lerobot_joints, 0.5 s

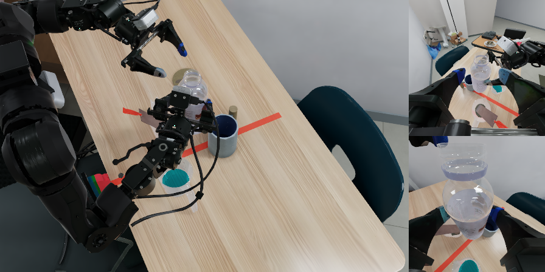R joints 7 19 -20 101 24 26 -24, 341 -1 250, 63 73 -26, 75 -66 1, 72. L joints -21 -52 24 111 -61 -29 28, 317 46 337, 47 -84 -26, -88 -48 -1, 69. Camera 96 -607 1145, 22 47 -85, 91 -41 0
{"right_j1.pos": 6.6, "right_j2.pos": 19.4, "right_j3.pos": -19.9, "right_j4.pos": 100.8, "right_j5.pos": 24.0, "right_j6.pos": 26.2, "right_j7.pos": -24.0, "right_grip.pos": 77, "left_j1.pos": -21.2, "left_j2.pos": -52.2, "left_j3.pos": 24.2, "left_j4.pos": 110.9, "left_j5.pos": -61.4, "left_j6.pos": -28.8, "left_j7.pos": 28.5, "left_grip.pos": 73}

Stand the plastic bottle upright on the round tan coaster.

{"right_j1.pos": 6.6, "right_j2.pos": 19.4, "right_j3.pos": -19.9, "right_j4.pos": 100.8, "right_j5.pos": 24.0, "right_j6.pos": 26.2, "right_j7.pos": -24.0, "right_grip.pos": 32, "left_j1.pos": -30.0, "left_j2.pos": -37.8, "left_j3.pos": 32.9, "left_j4.pos": 102.9, "left_j5.pos": -52.8, "left_j6.pos": -25.5, "left_j7.pos": 31.5, "left_grip.pos": 73}
